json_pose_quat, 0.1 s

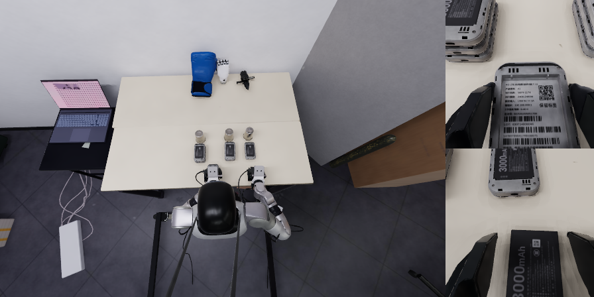R 231 -208 31, 81 -5 -59, -6 -100 -1, 61. L 241 29 38, 82 1 -58, 0 -100 -1, 63. Camera 0 -15 1006, 35 -2 -94, -6 -100 0
{"right": {"position": [0.231, -0.208, 0.031], "rotation": [0.010, 0.890, -0.030, 0.454], "gripper": 0.061}, "left": {"position": [0.241, 0.029, 0.038], "rotation": [0.004, -0.888, 0.002, -0.460], "gripper": 0.063}}

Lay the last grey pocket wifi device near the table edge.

{"right": {"position": [0.231, -0.207, 0.031], "rotation": [0.010, 0.890, -0.031, 0.455], "gripper": 0.060}, "left": {"position": [0.246, 0.011, 0.034], "rotation": [0.003, -0.890, 0.001, -0.457], "gripper": 0.052}}
